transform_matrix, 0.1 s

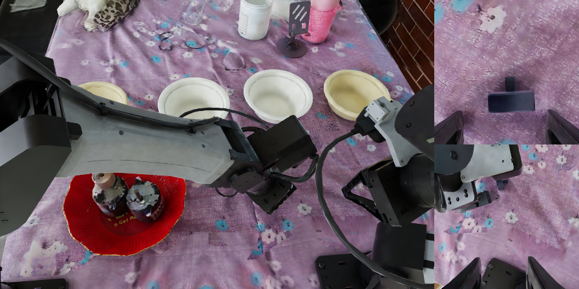R 85 -234 182, 38 24 -89, 41 -91 -7, 37. L 179 -147 15, 29 -37 -88, -81 -59 -2, 64. Camera -82 -6 557, 55 -8 -83, -9 -100 4
right matrix: 0.828 0.407 0.385 0.085 0.335 -0.911 0.241 -0.234 0.449 -0.070 -0.891 0.182; gripper: 0.037
left matrix: 0.509 -0.811 0.290 0.179 -0.719 -0.585 -0.374 -0.147 0.473 -0.018 -0.881 0.015; gripper: 0.064

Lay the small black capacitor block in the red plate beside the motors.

right gripper: 0.036
left matrix: 0.500 -0.817 0.288 0.182 -0.715 -0.577 -0.394 -0.160 0.488 -0.009 -0.873 0.022
